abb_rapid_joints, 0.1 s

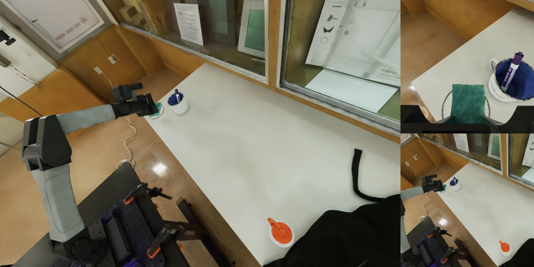R joints 40 139 100 -3 -2 -1, 457 386 101, 55 50 -67, 67 -74 0, 47. Camera 409 -328 617, 17 60 -79, 70 -64 -33
MoveAbsJ [39.8,138.6,100.0,-3.5,-1.7,-1.5], vmax, fine, tool0;
g_MoveTo 46.9;

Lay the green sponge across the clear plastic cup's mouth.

MoveAbsJ [39.9,138.6,100.1,-3.6,-1.7,-1.5], vmax, fine, tool0;
g_MoveTo 42.6;
